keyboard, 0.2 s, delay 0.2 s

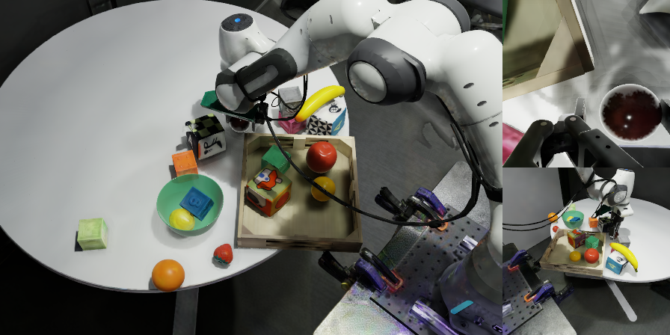R -25 1083 878, 2 100 0, -92 2 39, 72. Camera 1110, 0 83 56, 100 0 0

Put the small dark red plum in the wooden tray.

> x58
